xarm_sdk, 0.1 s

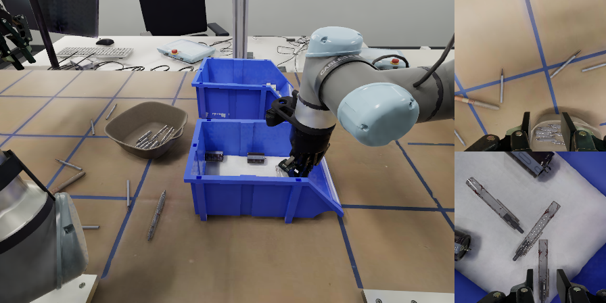R 337 -153 61, 1 0 -100, 65 -76 0, 27. L 530 522 254, 0 -23 -97, 97 -26 6, 34. Camera -68 -18 508, 74 5 -67, 5 -100 -2
right.set_servo_cartesian([337.0, -152.6, 61.5, 179.9, -0.5, 40.3])
right.set_gripper_position(260)
left.set_servo_cartesian([530.2, 522.1, 254.1, 176.7, 12.7, 74.4])
left.set_gripper_position(327)

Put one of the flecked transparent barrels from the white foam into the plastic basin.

right.set_servo_cartesian([336.7, -153.3, 44.8, 180.0, -0.4, 40.3])
right.set_gripper_position(265)
left.set_servo_cartesian([530.2, 522.1, 254.1, 176.7, 12.8, 74.4])
left.set_gripper_position(325)
